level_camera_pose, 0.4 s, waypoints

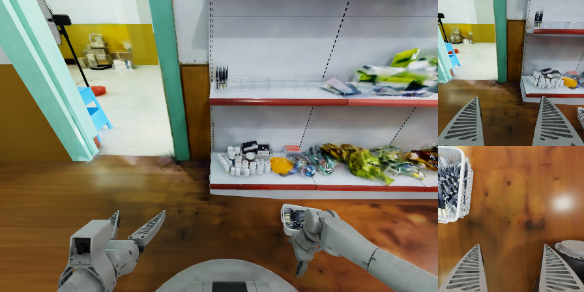R 326 845 343, 1 100 9, -5 9 -99, 119. L -223 453 295, 2 38 92, 100 -2 -1, 119. Base. Head 0 36. Camera 1057, 0 58 81, 100 0 0
R582711336501600509495509401119 L444613324502538592600498499119 B500500500 E500500

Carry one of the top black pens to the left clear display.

B516488507
